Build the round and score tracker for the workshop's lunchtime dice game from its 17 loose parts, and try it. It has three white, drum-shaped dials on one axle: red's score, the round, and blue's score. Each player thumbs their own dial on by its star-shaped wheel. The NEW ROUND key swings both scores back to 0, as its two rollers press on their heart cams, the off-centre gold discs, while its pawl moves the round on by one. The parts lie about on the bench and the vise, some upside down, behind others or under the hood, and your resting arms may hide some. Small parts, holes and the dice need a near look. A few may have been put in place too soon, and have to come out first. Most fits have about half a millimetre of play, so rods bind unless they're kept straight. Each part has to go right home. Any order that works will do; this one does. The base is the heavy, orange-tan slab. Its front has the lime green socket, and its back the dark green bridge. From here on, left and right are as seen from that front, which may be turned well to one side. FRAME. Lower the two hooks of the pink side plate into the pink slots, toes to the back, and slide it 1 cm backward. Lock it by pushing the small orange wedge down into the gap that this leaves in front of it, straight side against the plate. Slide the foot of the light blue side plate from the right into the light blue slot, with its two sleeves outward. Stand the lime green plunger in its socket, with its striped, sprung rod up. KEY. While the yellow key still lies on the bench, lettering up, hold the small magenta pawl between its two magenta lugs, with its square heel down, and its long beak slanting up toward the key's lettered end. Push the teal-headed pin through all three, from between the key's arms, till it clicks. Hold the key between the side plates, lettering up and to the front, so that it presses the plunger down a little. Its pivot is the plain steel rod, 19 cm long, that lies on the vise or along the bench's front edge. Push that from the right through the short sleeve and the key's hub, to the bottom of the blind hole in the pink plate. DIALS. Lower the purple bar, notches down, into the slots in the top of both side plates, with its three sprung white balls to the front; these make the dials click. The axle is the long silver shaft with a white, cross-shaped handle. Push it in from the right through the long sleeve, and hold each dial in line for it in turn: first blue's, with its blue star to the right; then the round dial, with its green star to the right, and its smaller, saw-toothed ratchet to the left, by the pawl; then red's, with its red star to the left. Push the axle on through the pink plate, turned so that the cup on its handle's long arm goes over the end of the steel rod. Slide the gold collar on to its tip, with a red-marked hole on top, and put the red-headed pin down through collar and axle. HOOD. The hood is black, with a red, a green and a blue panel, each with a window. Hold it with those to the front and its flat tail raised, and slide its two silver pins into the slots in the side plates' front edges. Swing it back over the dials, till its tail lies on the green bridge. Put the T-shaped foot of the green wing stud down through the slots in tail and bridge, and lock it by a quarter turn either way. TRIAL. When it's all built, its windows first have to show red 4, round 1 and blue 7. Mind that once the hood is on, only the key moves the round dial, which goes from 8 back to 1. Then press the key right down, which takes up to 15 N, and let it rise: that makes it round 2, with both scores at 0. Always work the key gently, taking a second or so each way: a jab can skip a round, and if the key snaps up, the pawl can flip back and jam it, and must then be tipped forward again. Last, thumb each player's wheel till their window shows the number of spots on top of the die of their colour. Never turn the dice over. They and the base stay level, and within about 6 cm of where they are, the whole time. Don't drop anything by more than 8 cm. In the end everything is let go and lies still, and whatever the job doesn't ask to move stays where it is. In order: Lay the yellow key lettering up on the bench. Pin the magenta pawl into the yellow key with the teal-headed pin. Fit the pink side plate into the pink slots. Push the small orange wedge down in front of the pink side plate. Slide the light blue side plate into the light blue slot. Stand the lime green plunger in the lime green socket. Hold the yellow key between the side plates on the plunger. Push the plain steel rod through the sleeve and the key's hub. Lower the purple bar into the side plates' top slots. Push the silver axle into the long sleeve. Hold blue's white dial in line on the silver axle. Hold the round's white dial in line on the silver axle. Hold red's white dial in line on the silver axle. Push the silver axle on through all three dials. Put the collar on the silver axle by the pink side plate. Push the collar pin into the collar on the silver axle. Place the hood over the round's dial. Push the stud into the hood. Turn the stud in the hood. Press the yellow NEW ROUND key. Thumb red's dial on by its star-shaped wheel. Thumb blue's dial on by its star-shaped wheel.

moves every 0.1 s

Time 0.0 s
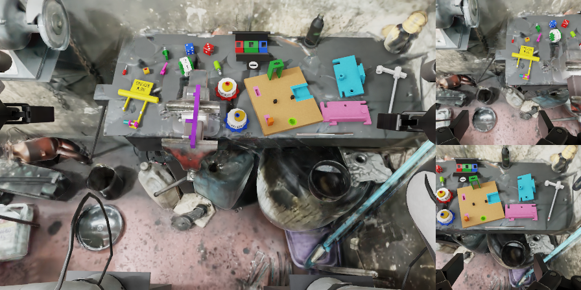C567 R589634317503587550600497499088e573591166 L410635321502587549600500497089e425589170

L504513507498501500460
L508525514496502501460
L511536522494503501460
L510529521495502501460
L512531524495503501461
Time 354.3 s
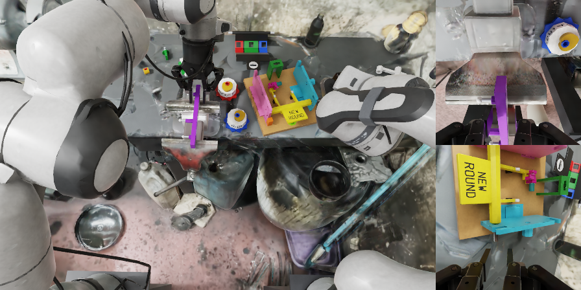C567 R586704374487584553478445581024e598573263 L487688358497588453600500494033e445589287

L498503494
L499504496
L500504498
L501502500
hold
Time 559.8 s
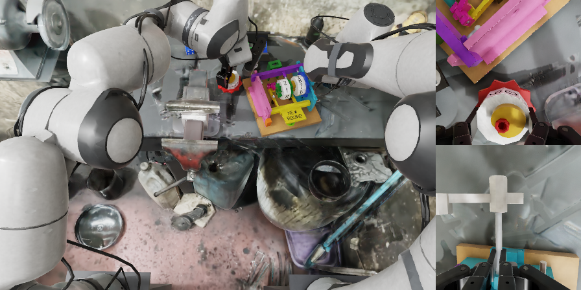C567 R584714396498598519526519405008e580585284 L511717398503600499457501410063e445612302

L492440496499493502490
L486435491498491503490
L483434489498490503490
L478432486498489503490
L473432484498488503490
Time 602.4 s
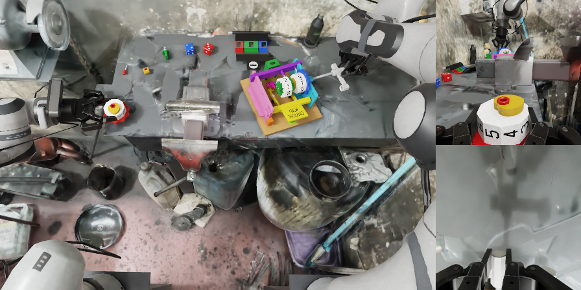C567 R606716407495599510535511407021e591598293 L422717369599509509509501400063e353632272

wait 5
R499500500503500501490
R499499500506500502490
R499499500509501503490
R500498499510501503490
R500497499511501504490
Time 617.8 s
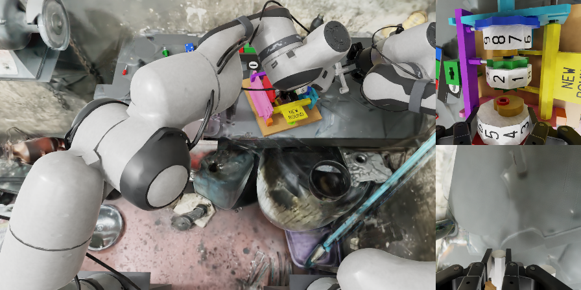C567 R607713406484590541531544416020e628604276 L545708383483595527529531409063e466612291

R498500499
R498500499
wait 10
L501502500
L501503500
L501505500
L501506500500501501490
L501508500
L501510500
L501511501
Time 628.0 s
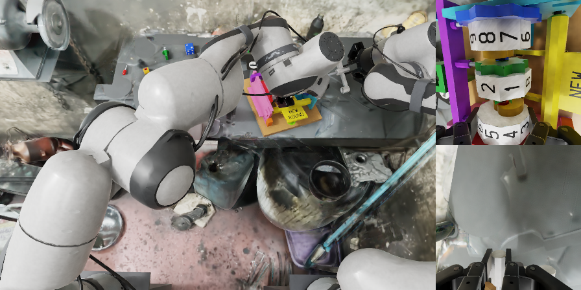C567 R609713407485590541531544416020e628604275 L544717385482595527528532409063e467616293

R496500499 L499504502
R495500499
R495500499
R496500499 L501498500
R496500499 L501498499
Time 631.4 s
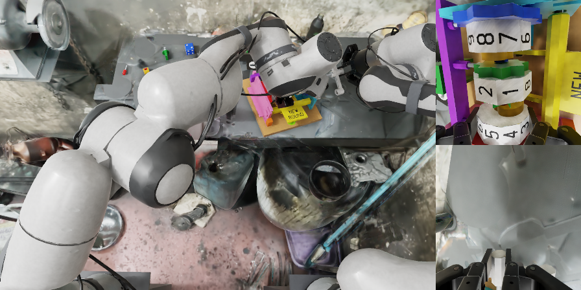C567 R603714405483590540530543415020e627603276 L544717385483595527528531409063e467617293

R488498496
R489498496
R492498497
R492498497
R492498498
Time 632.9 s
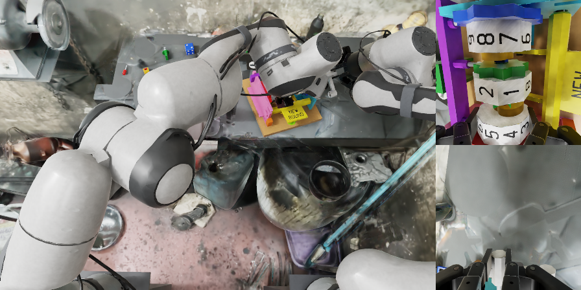C567 R598714403483590540530544415020e625600276 L544717385482595527528531409063e467617293

R498498500
R498499500
R498499500
R498499500
R498499500
R498499500
R498499500
R496499499 L501499501
R494499498 L500499501
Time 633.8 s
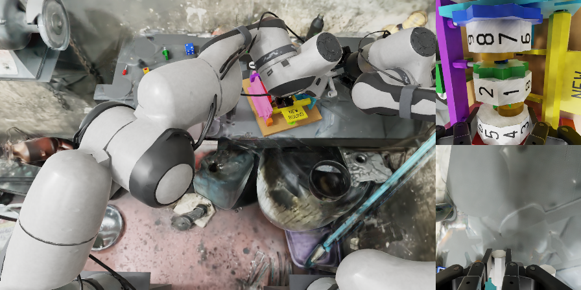C567 R598713403484590541530544415021e624600276 L544717385482595527528531409063e467617293

R493499498 L500498501
R491499497 L500498502
R489499496 L500498502
R487499496 L500498502
R486499496 L500498502
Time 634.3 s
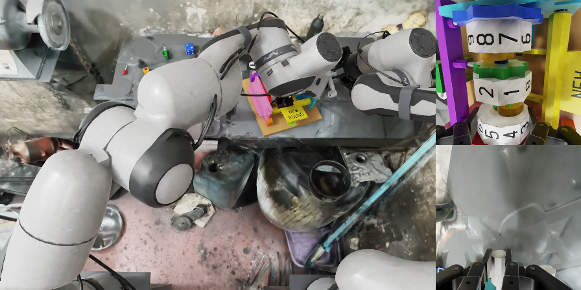C567 R597713403485590541530544415021e624599276 L544717385482595527528531409063e467617293

R484499495 L500498502
R483499495 L500498502
R481499494 L500498502
R480499494 L500498502
R479499494 L500498502
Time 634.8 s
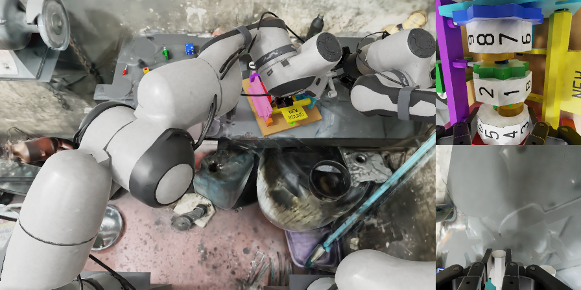C567 R597713402485590541530544415021e623598276 L544717385482595527528531409063e467617293

R477500494 L500498502
R500500500500500500490 L500500500
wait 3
R500501501 L500499500
R500502501 L500498500
R499503501 L500497501
R498503500 L500497501
R496503500498500500490 L500497501
R494503499496500499490 L500497501
R492503498494500498490 L500497501
R490503498492500498490 L500497501
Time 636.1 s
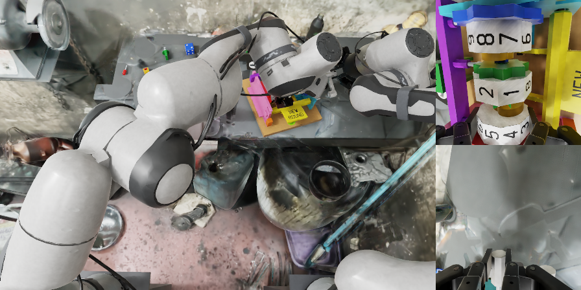C567 R597713402487590541530543415021e622598277 L543717385482595527528531409063e467617293

R489503497495500499490 L500497501
R487503497498499500490 L500497501
R486503496502499502490 L500497501
R485502496505499503490 L500497501
R483502495505499503490 L500497501
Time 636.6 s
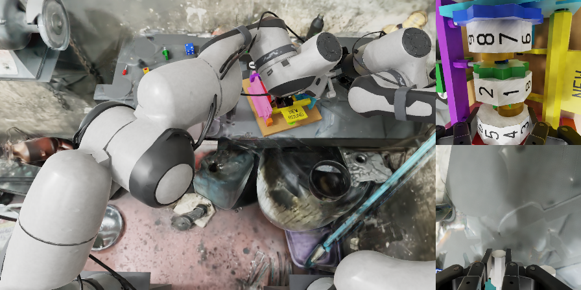C567 R596714402487590542530544415021e621597277 L543717385482595527528531409063e467617293

R482502495503499503490 L500497501
R482502495499499501490 L500498501
R488501496496499499490
R491500498496499499490
R490500497496499499490
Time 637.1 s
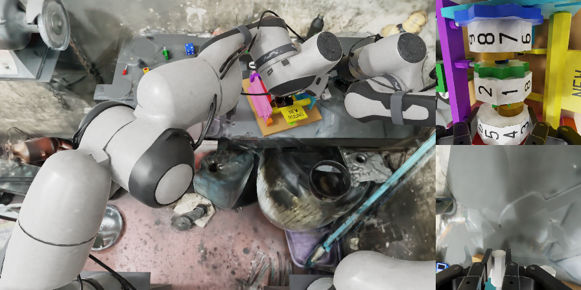C567 R592714401486590542530545416021e620596277 L543717385482595527528531409063e467616293

R491501498497499500490
R493501498
R494501499
R495501499
R495500499
R495500499
R495501499
R495500499
R495500499
R497500500 L500500500500500500514
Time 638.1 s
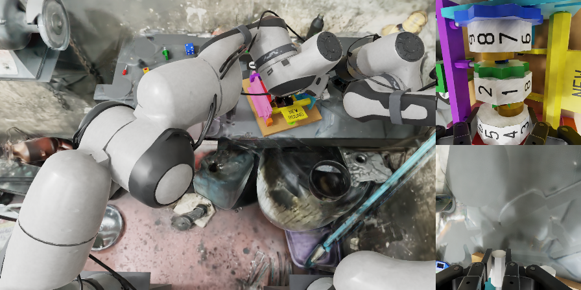C567 R591714401486590542530544415021e619596277 L543717385482595527528531409063e467616293

R499500500 L500500500500500500514
L500500500500500500514
L498501499500500501507
L497506496
L497509495
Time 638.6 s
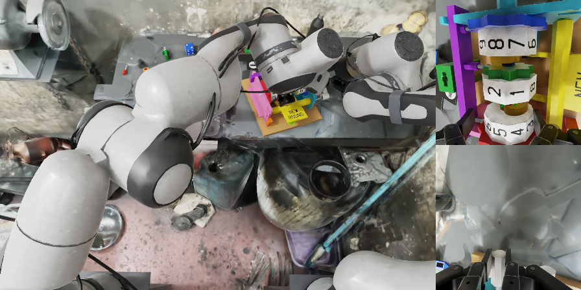C567 R591714400486590541530543415021e619596277 L544714386483594528528532410076e467615293

L497509495
R502501501 L498508496
R504500502 L499505497
R506500502 L500503499
R506501503
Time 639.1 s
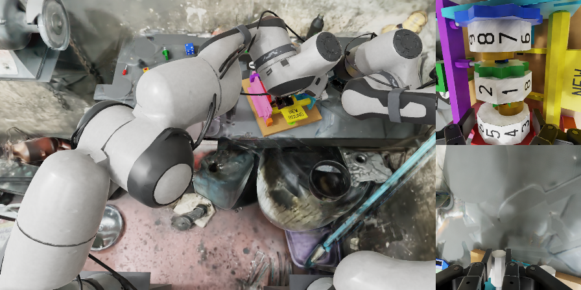C567 R590714400486591540531542415021e619596277 L543717385483595527527531409076e467616293

R506501503
R505501502
R505501502
R504501502
R503500502
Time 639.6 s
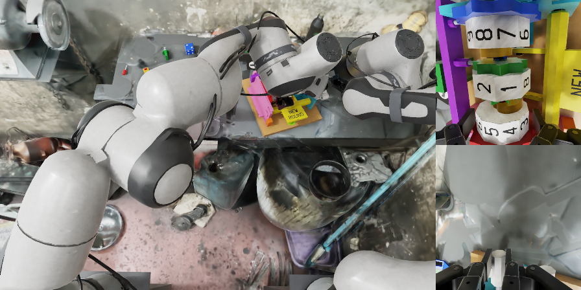C567 R591714400485591540530542415021e620596277 L543717385482595527527531409076e467616293

R502500502
hold
hold
hold
hold
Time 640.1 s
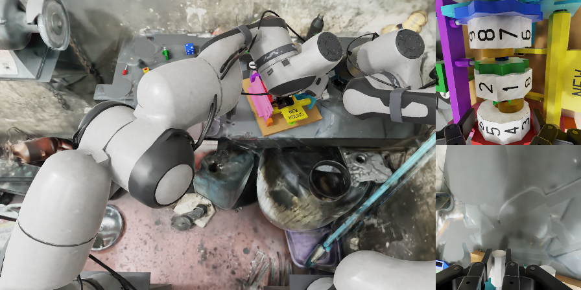C567 R591714400485591540530543415021e620597277 L543716385482594528527532409076e467616293

L500499500
L500497499
L501492497500500498500
L502487496501500496500
L503480494502500493500
L504474491502500490500
L500470487503500488500
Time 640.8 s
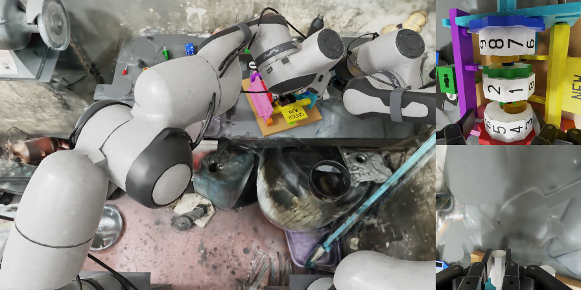C567 R591714400485591540531542415021e620597277 L546712386486594530529533410076e465613292

L495469483503500486500
L484468477503500484500
L475467471503500483500
L474461471502500488465
L477455472501500492465
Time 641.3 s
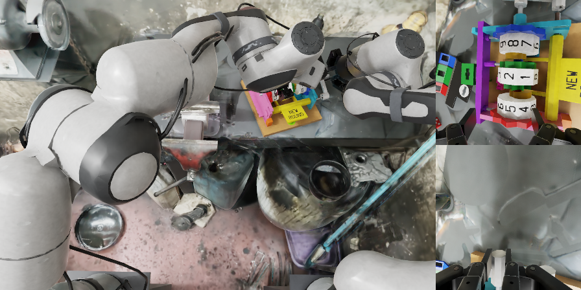C567 R591714400485591540531542415021e620597277 L543701385501594535534532412068e456599290

L485443473500500496468
L492434473499500496479
L493427471498500497489
L490424469
L484426463497500501500
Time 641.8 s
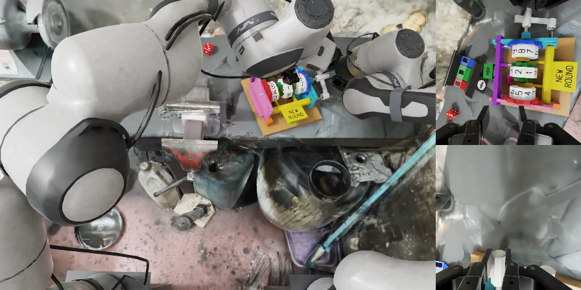C567 R591714401486591540531542415021e620597277 L543676381504593536536532412042e450587282

L479429457496501501500
L467448457495501502500
L455466461494501503500
L446481466493501504500
L441493473492501504500
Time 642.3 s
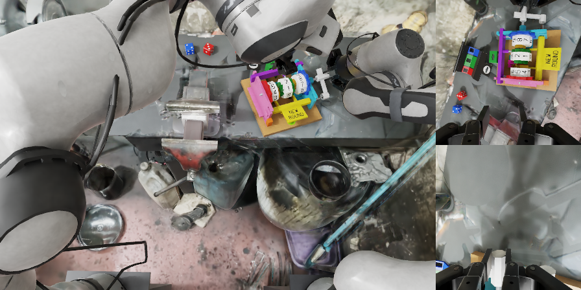C567 R591714401486591540531542415021e620597277 L533658372502595532535530411042e443576271

L440499478492501503500
L441502481492501503500
L454502482494501502500
L456502482494501501500e489484471
L455501482494501501500
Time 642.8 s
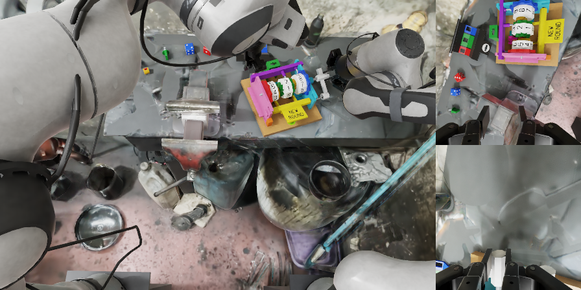C567 R591714401486591540531542415021e620597277 L516658370499597525534524409042e438571265

L449500483493501501500
L456499485495500500500
L454499486495500499500
L452500485495500499500
L447501485494500498500
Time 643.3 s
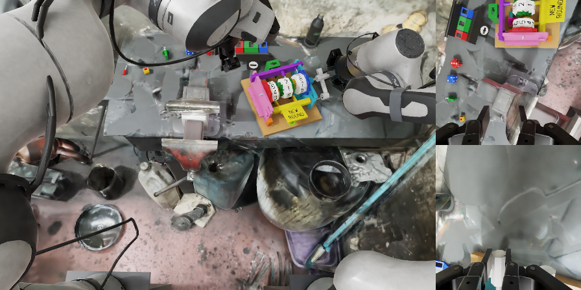C567 R591714401486591540531542415021e620597277 L502658370499598518534518407042e435569260

L456500486496500499500
L455500486496500498500
L455500485496500497500
L452500485495500496500
L458500486496500497500
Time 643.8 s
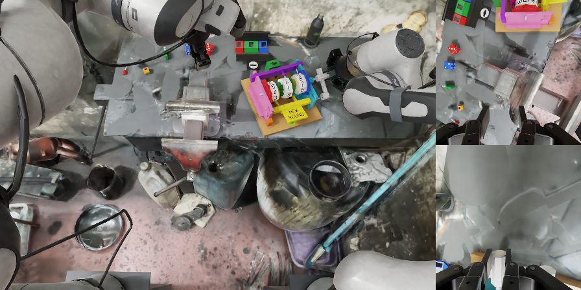C567 R591714401486591540531542415021e620597277 L486658370501599513534512407042e432567256

L462500486497500497500
L468501485497500497500
L471501485498500496500
L474501486498499497500
L477500486499499497500
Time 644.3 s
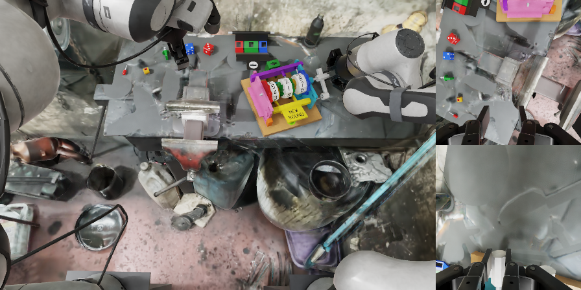C567 R591714401486591540531542415021e620597277 L476658370503599511534509406042e430566253

L481500487499500497500
L484500487499500497500
L484500488
L484501488
L484501488499499497500
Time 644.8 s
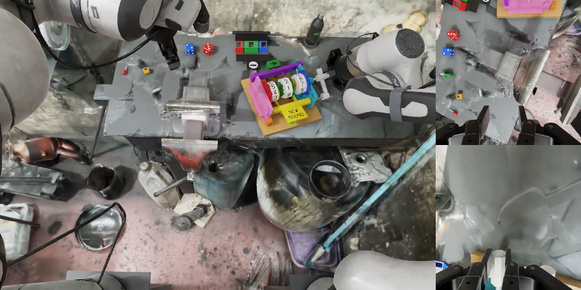C567 R591714401486591540531542415021e620597277 L472658370505599510534507406042e429565251

L487501488
L490501488
L493500488
L495500488
L495500488
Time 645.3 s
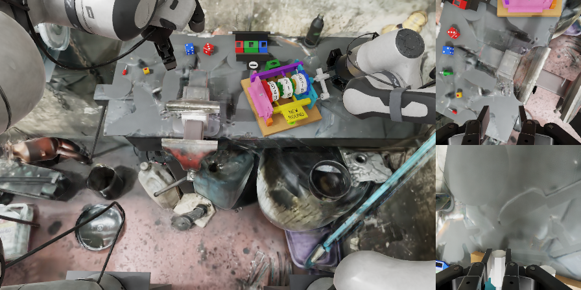C567 R591714401486591540531542415021e620597277 L470658369506599509535506406042e429565251

L495500488
L495500490
L496500493
L498500497
hold
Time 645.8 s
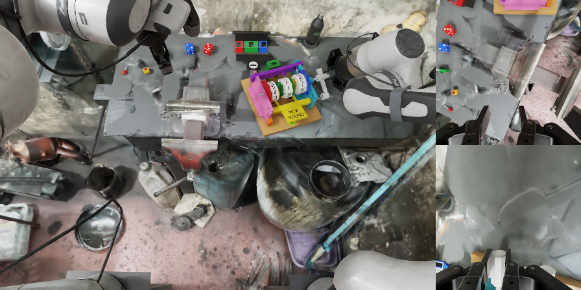C567 R591714401486591540531542415021e620597277 L468658366507599508535505407042e429564247

L502501503
L503501504
L503501505
L502501504
L502501504
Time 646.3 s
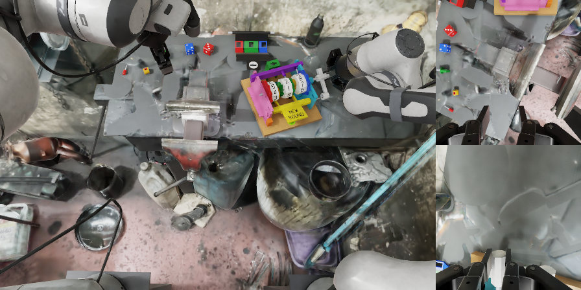C567 R591714401486591540531542415021e620597277 L469658366507599509535506407042e429564247

L501502503
L501502503
L501502502
L501502502
hold
